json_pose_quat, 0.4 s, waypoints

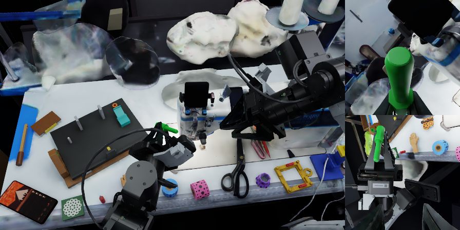R 202 -53 332, 12 71 -70, -17 -68 -72, 38. L 274 89 244, 95 -30 -3, -22 -64 -74, 17. Camera -95 109 820, 58 -7 -81, -13 -99 0
{"right": {"position": [0.202, -0.053, 0.332], "rotation": [0.389, -0.916, 0.101, -0.022], "gripper": 0.038}, "left": {"position": [0.274, 0.089, 0.244], "rotation": [0.180, -0.605, 0.386, -0.673], "gripper": 0.017}}

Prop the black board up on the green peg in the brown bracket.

{"right": {"position": [0.200, -0.053, 0.333], "rotation": [0.393, -0.914, 0.100, -0.021]}, "left": {"position": [0.252, 0.041, 0.268], "rotation": [0.186, -0.558, 0.370, -0.719], "gripper": 0.000}}
